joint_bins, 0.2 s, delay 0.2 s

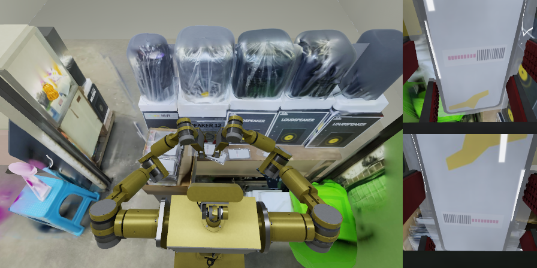R joints -30 104 -150 87 50 -106 -6, 446 -16 347, 10 24 -96, -99 6 -9, 74. L joints -143 -108 143 -95 -40 116 -165, 442 32 358, 14 -27 -95, 99 -4 15, 81. Camera -128 23 1432, 53 3 -85, 2 -100 -2

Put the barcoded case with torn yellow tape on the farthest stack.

128 128 128 128 128 128 128 194 130 125 122 130 132 131 132 255
